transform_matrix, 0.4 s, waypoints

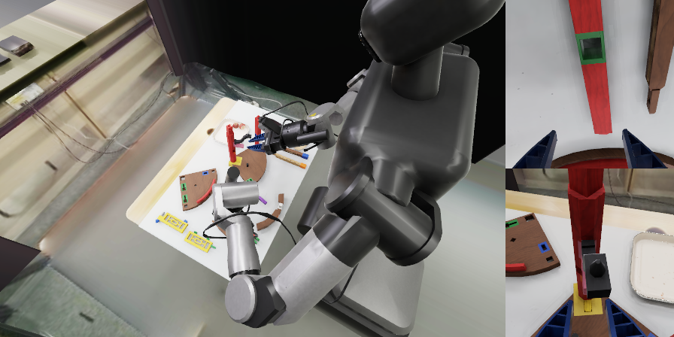R 374 -52 163, 82 22 -53, 27 -96 1, 25. L 345 199 70, 25 -10 -96, 30 95 -2, 52. Camera 104 436 910, 24 -45 -86, -88 -47 0
right matrix: 0.506 0.265 0.821 0.374 0.147 -0.964 0.221 -0.052 0.850 0.008 -0.527 0.163; gripper: 0.025
left matrix: -0.921 0.296 0.252 0.345 0.280 0.955 -0.099 0.199 -0.270 -0.020 -0.963 0.070; gripper: 0.052

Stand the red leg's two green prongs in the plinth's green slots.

left matrix: -0.967 0.200 0.159 0.347 0.197 0.980 -0.036 0.206 -0.163 -0.004 -0.987 0.053
